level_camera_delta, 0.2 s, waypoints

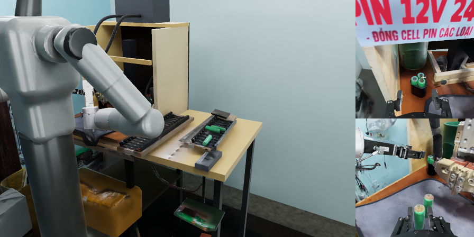R -399 459 1249, -29 25 92, 96 1 30, 27. L -459 408 1413, 55 34 76, 81 0 -59, 56. Camera 515, 0 36 93, 100 0 0

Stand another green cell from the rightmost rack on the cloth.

R505492485500500500501 L500500500
